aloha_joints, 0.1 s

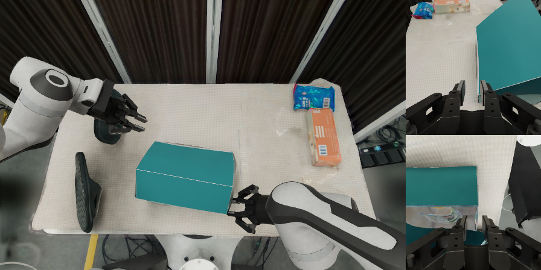R joints 60 -31 -53 -175 56 156 4, 283 -80 141, 5 71 -70, -100 5 -1, 24. L joints 47 12 -33 -126 -42 113 88, 499 230 211, -4 -73 -68, -100 6 -1, 24. Camera 189 -9 903, 39 5 -92, 11 -99 -1
[0.827, 0.203, -0.570, -2.207, -0.733, 1.965, 1.533, 0.28, 1.046, -0.540, -0.929, -3.048, 0.978, 2.724, 0.075, 0.28]

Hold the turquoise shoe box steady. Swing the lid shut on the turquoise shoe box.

[0.861, 0.178, -0.545, -2.146, -0.692, 1.859, 1.512, 0.76, 0.431, -0.600, -0.340, -3.062, 0.745, 2.338, 0.255, 0.76]
